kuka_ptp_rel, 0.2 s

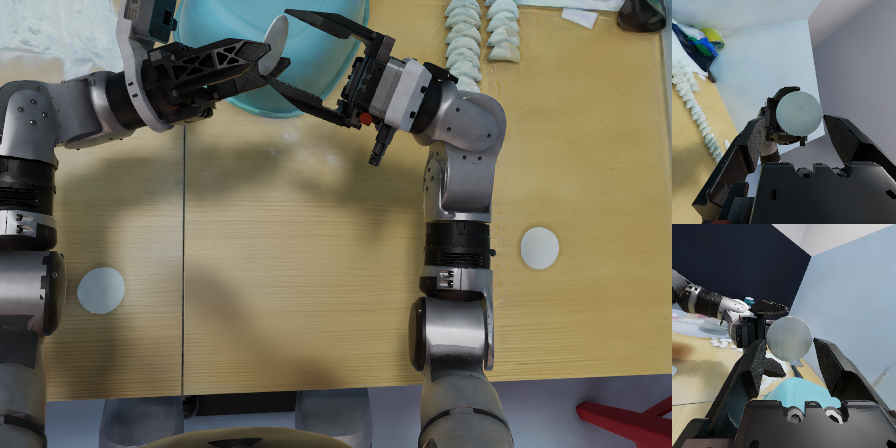R joints -42 -16 -8 27 17 -17 72, 350 -40 222, 31 93 19, 86 -35 36, 49. L joints -60 17 1 51 -67 70 -56, 349 -24 219, 19 -92 34, -24 30 92, 65. Camera 147 -3 703, 13 -15 -98, -3 -99 15

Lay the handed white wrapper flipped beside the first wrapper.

R: GRIP(47.3)
L: PTP_REL {A1 -0.32, A2 -0.29, A3 0.06, A4 0.27, A5 -0.01, A6 -0.17, A7 0.26}
L: GRIP(65.6)
